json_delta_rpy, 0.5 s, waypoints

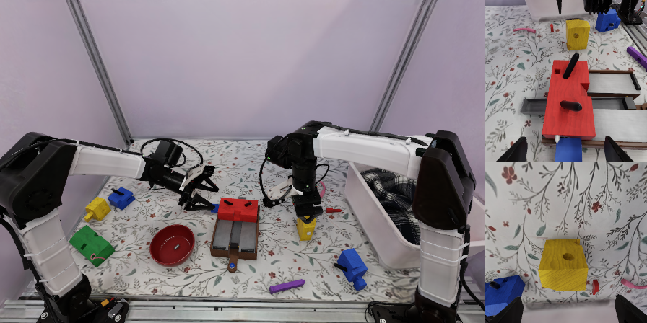R 252 -155 120, 3 -16 -99, 100 7 2, 85. L 298 113 109, -7 -87 -49, -100 7 2, 70. Camera -172 9 649, 77 2 -64, 2 -100 -1

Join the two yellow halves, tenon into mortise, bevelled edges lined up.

{"right": {"position": {"x": -3.3, "y": -17.7, "z": -15.4}, "rotation": {"roll": -5.9, "pitch": 0.3, "yaw": -0.7}, "grip": 0.91}, "left": {"position": {"x": 1.1, "y": -0.5, "z": 1.0}, "rotation": {"roll": -0.3, "pitch": -0.4, "yaw": -0.7}, "grip": 0.73}}
